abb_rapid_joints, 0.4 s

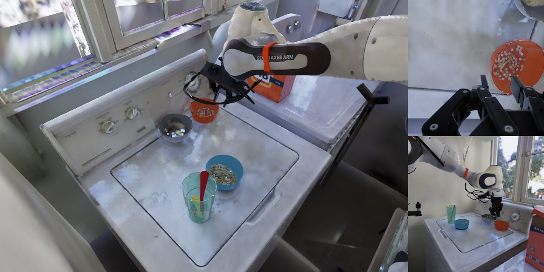R joints 10 32 -15 -80 13 124 69, 766 -9 115, 21 5 -98, 96 20 21, 39. Camera 321 531 660, 48 -49 -72, -71 -70 0
MoveAbsJ [10.2,32.4,-15.4,-80.4,12.9,124.1,68.9], vmax, fine, tool0;
g_MoveTo 38.6;

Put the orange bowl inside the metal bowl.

MoveAbsJ [10.6,33.2,-16.1,-79.2,12.6,124.0,71.1], vmax, fine, tool0;
g_MoveTo 37.9;
